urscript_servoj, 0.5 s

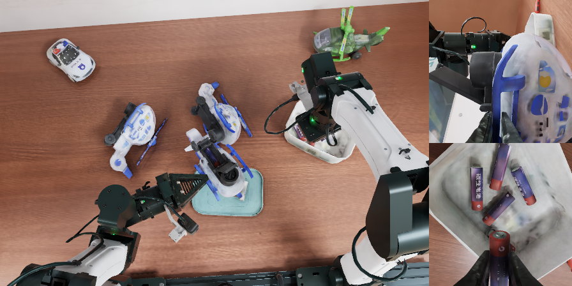R joints 6 104 77 -59 10 -15, 344 -236 101, 8 -18 -98, 36 -91 19, 13. L joints -14 78 5 67 55 93, 222 49 169, 35 -94 -5, -4 4 -100, 5. Camera 54 33 900, 32 -2 -95, -6 -100 0
servoj([0.1080, 1.8120, 1.3370, -1.0350, 0.1733, -0.2563]) # right
rq_move(220) # right
servoj([-0.2487, 1.3604, 0.0936, 1.1760, 0.9649, 1.6284]) # left
rq_move(241) # left

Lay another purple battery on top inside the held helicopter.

servoj([0.3179, 1.7704, 1.5783, -1.2190, 0.0632, -0.0925]) # right
rq_move(231) # right
rq_move(255) # left
